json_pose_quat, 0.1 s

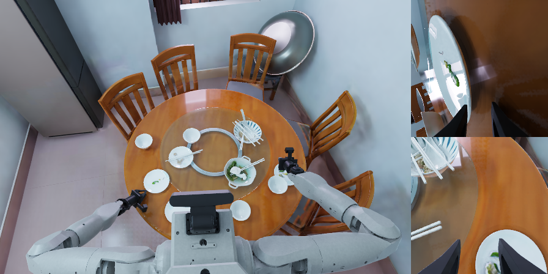R 574 -502 205, 78 -1 -62, -2 -100 -1, 39. L 477 351 21, 62 -55 -57, -42 38 -82, 24. Camera -82 3 1459, 56 -3 -83, -6 -100 0
{"right": {"position": [0.574, -0.502, 0.205], "rotation": [0.000, 0.900, -0.013, 0.435], "gripper": 0.039}, "left": {"position": [0.477, 0.351, 0.021], "rotation": [0.191, -0.361, 0.808, -0.424], "gripper": 0.024}}

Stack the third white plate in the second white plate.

{"right": {"rotation": [-0.001, 0.900, -0.012, 0.436], "gripper": 0.040}, "left": {"position": [0.486, 0.345, 0.021], "rotation": [0.192, -0.360, 0.807, -0.427], "gripper": 0.025}}
